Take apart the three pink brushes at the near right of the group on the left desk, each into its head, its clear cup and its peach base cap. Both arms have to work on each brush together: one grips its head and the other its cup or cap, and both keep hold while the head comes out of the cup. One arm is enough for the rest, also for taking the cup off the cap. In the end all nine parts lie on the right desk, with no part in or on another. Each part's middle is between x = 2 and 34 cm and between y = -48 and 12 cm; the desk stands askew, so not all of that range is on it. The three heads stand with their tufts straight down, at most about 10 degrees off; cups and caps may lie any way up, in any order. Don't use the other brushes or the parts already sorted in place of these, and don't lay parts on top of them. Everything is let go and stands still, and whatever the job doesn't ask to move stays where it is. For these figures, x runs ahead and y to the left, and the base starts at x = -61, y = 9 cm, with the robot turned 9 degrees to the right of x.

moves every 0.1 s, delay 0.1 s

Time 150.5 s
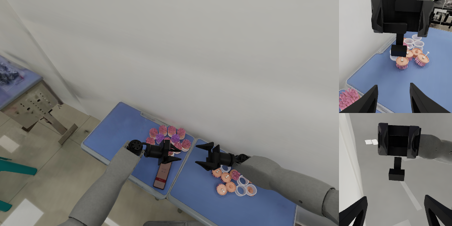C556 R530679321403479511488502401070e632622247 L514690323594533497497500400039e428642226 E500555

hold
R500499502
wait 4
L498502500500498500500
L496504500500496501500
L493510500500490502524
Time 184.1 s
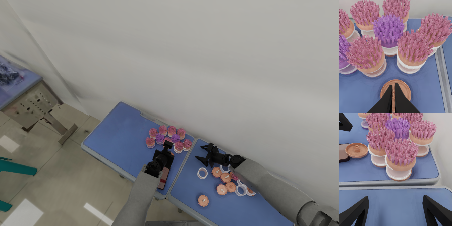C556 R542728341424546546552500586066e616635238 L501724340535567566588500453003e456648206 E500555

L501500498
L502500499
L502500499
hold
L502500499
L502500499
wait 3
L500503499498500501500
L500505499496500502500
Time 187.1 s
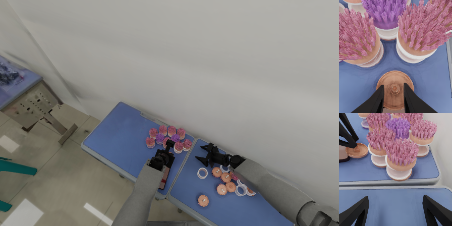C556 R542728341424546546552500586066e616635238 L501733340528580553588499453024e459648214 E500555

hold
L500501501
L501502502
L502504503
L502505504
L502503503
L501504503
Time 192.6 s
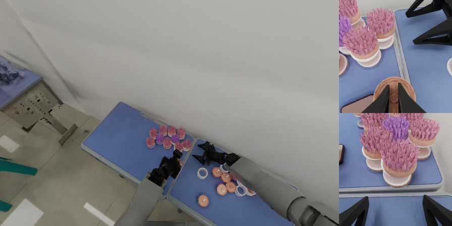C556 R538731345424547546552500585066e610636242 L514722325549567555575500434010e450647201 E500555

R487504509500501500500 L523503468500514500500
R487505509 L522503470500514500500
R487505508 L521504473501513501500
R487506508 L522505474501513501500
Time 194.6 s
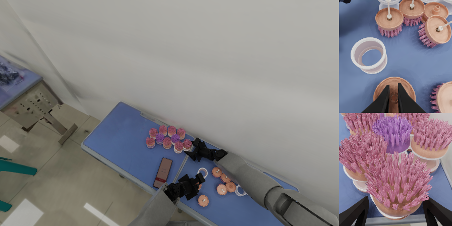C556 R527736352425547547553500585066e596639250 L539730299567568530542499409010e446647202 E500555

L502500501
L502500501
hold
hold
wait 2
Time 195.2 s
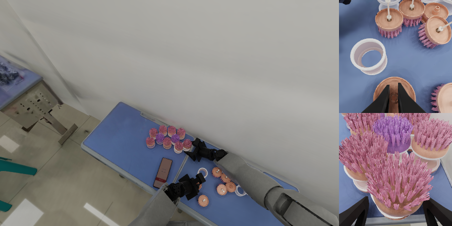C556 R527736352425547546553500585066e596639250 L539730299567568530542500409010e447647202 E500555

hold
R499501501 L500503500
R498501501 L500507500
R497501502 L500512500
R496502502 L500516500
R496502502 L500515500
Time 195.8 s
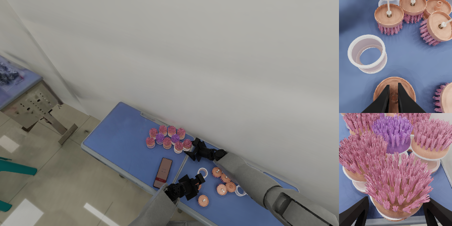C556 R527736353425547546553500585066e595639250 L539733299567567530542500409010e447647203 E500555

R496502501 L500512500
R497500501500500500474 L501507500500501500520
R499501500500500500474 L501504501500501500520
R500501500500500500485 L500501500499500500514
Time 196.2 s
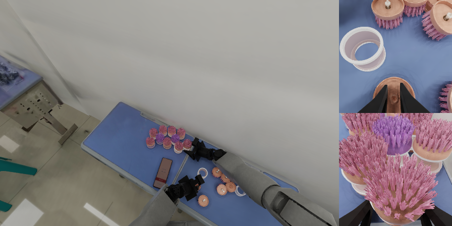C556 R526737353425547546553500585051e594639251 L539737299568567530541500409021e449647204 E500555

R500500501500500500494
R500500501500500500494 L497496498
R500500500500500500494 L496492497
R500500500500500500504 L496493498
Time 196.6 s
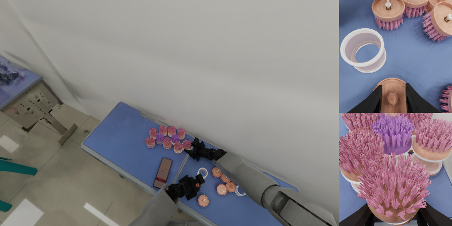C556 R526737353425547546552500585046e594639251 L540736300568567530541500409029e449647205 E500555

L494496496
L494498494
L495495494
L495494496
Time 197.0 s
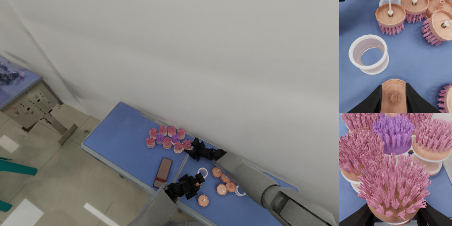C556 R526737353425547546552500585046e594639251 L539733300568567531541500409029e447647204 E500555

L496495496
L495497496
L496497496
L496498496
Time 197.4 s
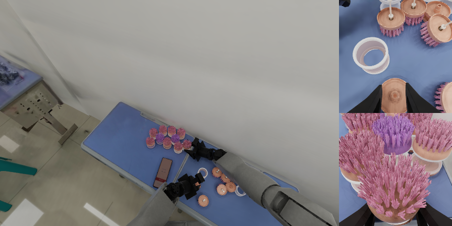C556 R526737353425547546552500585046e594639251 L538730300568567531541501409029e446647203 E500555

L497500497
L498501497
L498502496
L498502497
L498502497
L498502497
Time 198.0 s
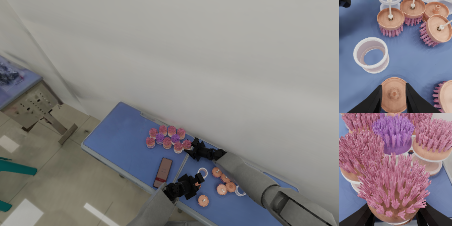C556 R526737353425547546552500585046e594639251 L538730300568567530541500409029e445647202 E500555

L498501498
L498501498
L498501499
L498501499
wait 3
L496495500502501500500
R500499500 L493490501504502500500
R502496500 L485481503508505501522
R504493501 L478475505511507501522
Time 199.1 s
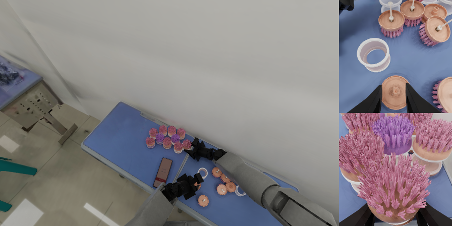C556 R526736353424546546552500585046e594639251 L536727300568566531539503408033e442646201 E500555

R506495501 L481480504508505501514
R509492501 L477483505509504501523
R510488500 L476481505512506501521
R509487500 L479480503512507501512
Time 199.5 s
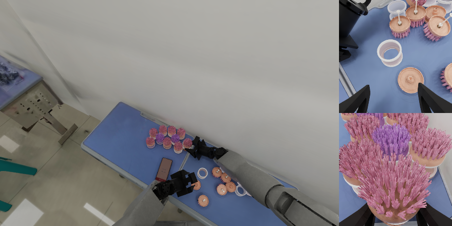C556 R527733353424546546551499586046e597638250 L528718302570562535532516407064e432644201 E500555

R512484499 L471485506512506502500
R512478499 L468484508514506502500
R510479499 L474488506511505502500
R508479497500499500500 L472488506511505503500
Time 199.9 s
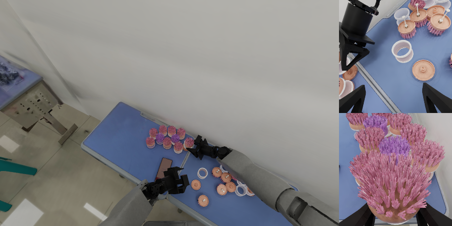C556 R529726352424546545551500586046e605637247 L518711304572557539524532408070e421640200 E500555

R504474493500497500500 L472485507514506502500
R500476493501497501500 L478486505512505501500
R499477492500495501500 L472489506512504503500
R497477489500494500500 L470486507514504503500
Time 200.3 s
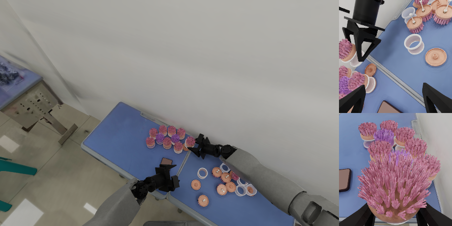C556 R529718349422546542547499588046e613634244 L509705307574552543517548414070e412635200 E500555

R496478490500495501500 L477486504512504502500
R497482492501495501500 L473488505512504503500
R497486490500495500500 L471485507515505504500
R497490492500496500500 L479487504511504503500
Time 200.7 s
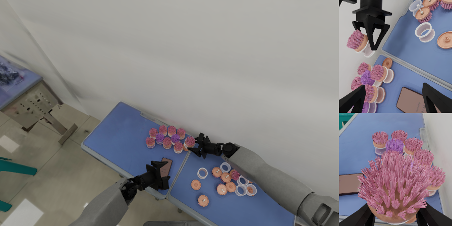C556 R527710345419545536540499592046e618632243 L499700310574546548510564423070e404631200 E500555

R497492494500496501500e502500496 L477488505512504504500
R497494493500496501500 L477486505516504504500
R497493494500497501500 L480484503519505505500
R497491496501497502500 L481487502518504506500
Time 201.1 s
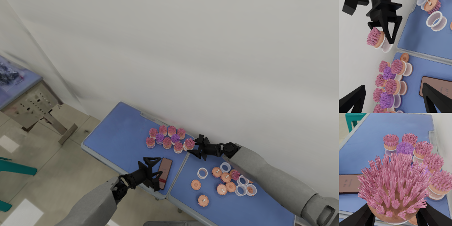C556 R525708341416545530534500594046e619632242 L490693313575539553503579438070e397626200 E500555

R498492497501497502500 L484487502518504506500
R500493497501497502500 L486487502518504506500
R498492497501496502500 L486487502518503506500
R498491497501496502500 L485488503518502507500
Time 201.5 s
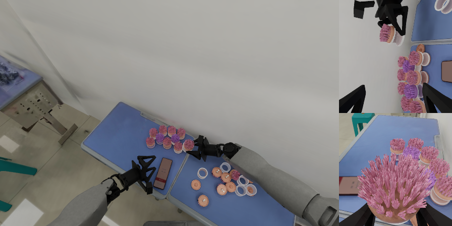C556 R524706339414543527530501595046e620631241 L484688314575531559492592461070e392622199 E500555

R497491496501496501500 L485487503518502507500
R497492495501496502500 L486487502518502507500
R497492495501496502500 L487488503518502508500
R497492496501496502500 L489490502518502508500
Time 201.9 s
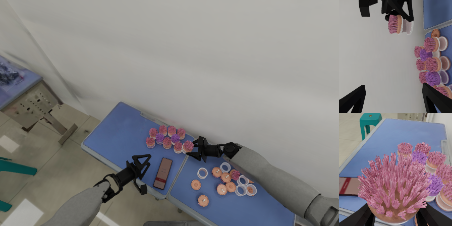C556 R523703336412541522524501597046e621631241 L478682316574522564482597487070e389619199 E500555

R496492495501496502500 L494493502517504508500
R496491496501496502500 L497497501517506508500
R496492496501496502500 L499500502516507508500
R497492496501496502500 L501499505517508508500
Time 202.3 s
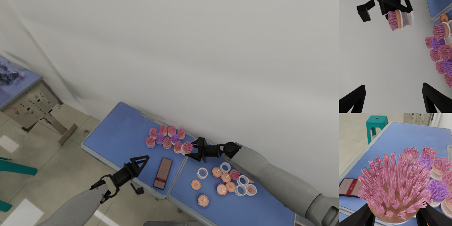C556 R521701333410539517519500598046e622630241 L476680315576515563471595512070e387617200 E500555

R497491496500497502500 L501498507517508508500
R497491495500497502500 L501498507518507508500
R497492495501496502500 L501499506518507507500
R496492495501496502500 L503500503517507506500
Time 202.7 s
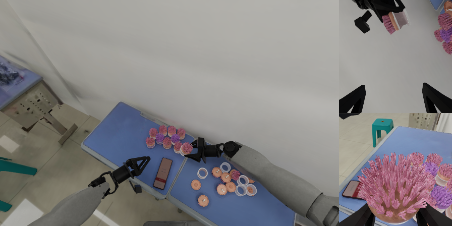C556 R520698331408537513514501599046e622630242 L477679316581509558464585538070e387618204 E500555

R496492496500496502500 L502500504517507506500
R496491496500496502500 L504499505518507506500
R496491496501496502500 L504499506518506505500
R497491496501496502500 L504499505518506505500
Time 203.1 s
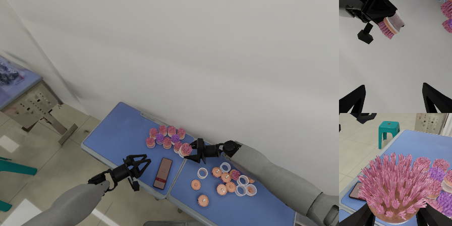C556 R518696329407535507508501600046e623629242 L477679317586504551461570560070e388619208 E500555

R497492495500496502500 L504499504518506504500
R497492496500496502500 L504499504518506504500
R496491496501496502500 L504499505518505504500
R496491496501497502500 L505499505518505503500e502502519
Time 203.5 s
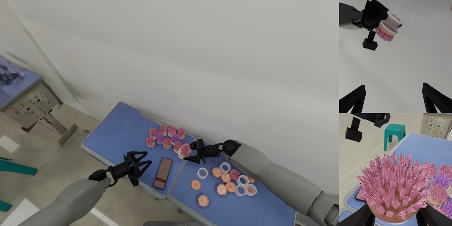C556 R517694326406534502502501600046e623629243 L478679317590498544463549579070e390621212 E500555

R496491496500497502500 L505499504518506502500e502501523
R497493495500496502500 L503499505518508502500
R498494496500497502500 L499496510519508500500
R498494498501498502500 L502498509518509499500e507503530
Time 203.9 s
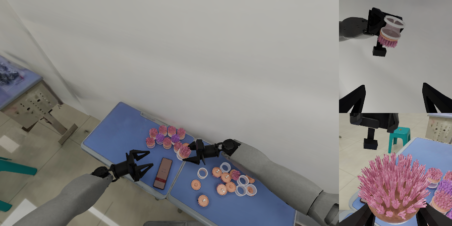C556 R516691324405532497498501600046e623629244 L480679317594490533471527592070e391622219 E500555

R498495499 L507499506517509498500e496489549
R499497500 L507498505517510498500
R500498501 L507495512518508498500e489470574
L507495516519507498500e495472575
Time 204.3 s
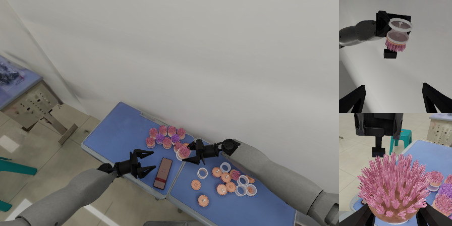C556 R515690323405530496496500600046e623629244 L484680316596483522480514597070e392621229 E500555

L516496516516506499500e503481564
L524498514513505499500e509490551
L527498514510504500500e513497539
L524496514507502499500e513502525
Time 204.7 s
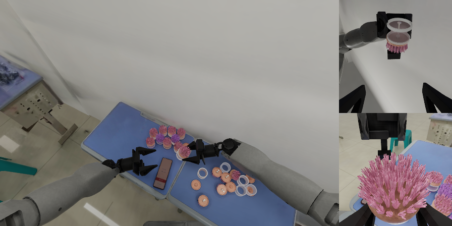C556 R515690323405530496496500600046e623629244 L487681317597481516485503599070e392618241 E500555

L520493512504501499500
L513496507
L510503499
L509503499
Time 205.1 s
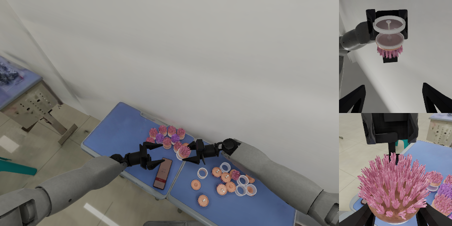C556 R515690323405530496496500600046e623629244 L494678322597479514485498599070e396618248 E500555

L509501502
L510501501e508508496
L509501501e507509495
L508502500
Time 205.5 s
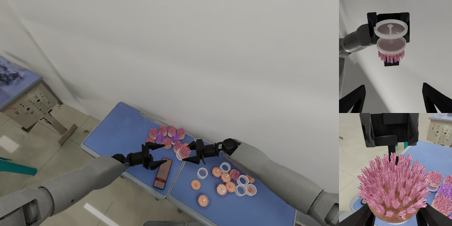C556 R515690323405530496496500600046e623629244 L497678323597479514486497599070e397620247 E500555

L506505495
L503504496
L501502499
hold
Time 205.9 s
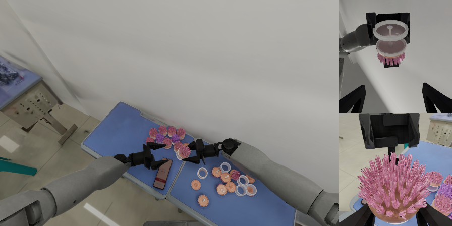C556 R515690323405530496496500600046e623629244 L498679322597479513486498599070e398621247 E500555

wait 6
L503500500
L507500500
L516500500
L523500500
L528500500
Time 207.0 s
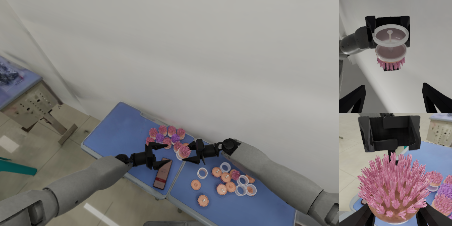C556 R515690323405530496496500600046e623629244 L502680322597480514485498599070e400622247 E500555

L529500500
L526499502
L524498503
L520498504
